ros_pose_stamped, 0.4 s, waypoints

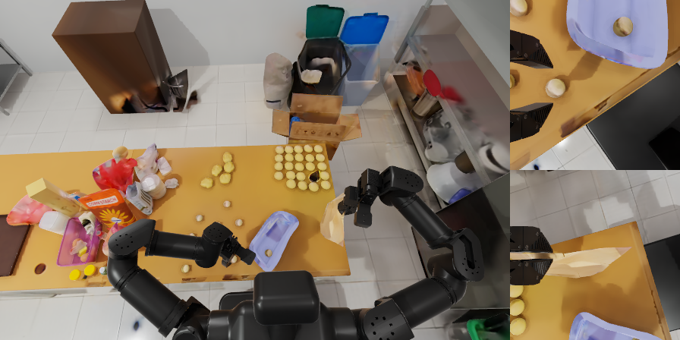R 393 -312 240, 0 0 -100, 27 96 0, 9. L 262 166 67, 0 0 -100, -82 57 0, 52. Camera 53 54 1228, 49 0 -87, -4 -100 -2
right_pose: {position: {x: 0.3930, y: -0.3122, z: 0.2398}, orientation: {x: 0.137, y: 0.991, z: -0.001, w: 0.001}}
right_gripper: {position: 0.0087}
left_pose: {position: {x: 0.2625, y: 0.1660, z: 0.0668}, orientation: {x: -0.464, y: 0.886, z: -0.002, w: 0.002}}
left_gripper: {position: 0.0522}

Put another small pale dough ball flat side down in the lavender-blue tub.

right_pose: {position: {x: 0.3930, y: -0.3120, z: 0.2399}, orientation: {x: 0.137, y: 0.991, z: -0.001, w: 0.000}}
right_gripper: {position: 0.0000}
left_pose: {position: {x: 0.2592, y: 0.1709, z: 0.0623}, orientation: {x: -0.465, y: 0.885, z: 0.002, w: -0.001}}
left_gripper: {position: 0.0532}
